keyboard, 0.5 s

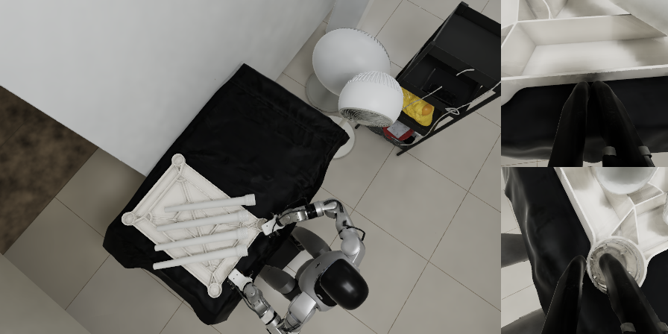R 63 1421 59, -57 77 -29, -48 -3 87, 13. L -77 1436 -123, -51 72 46, 66 -1 75, 0. Camera 1455, 0 97 24, 100 0 0

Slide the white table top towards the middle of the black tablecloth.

R> d20 r1 s31 e10 x13 L> a13 w7 i2 q1 l1
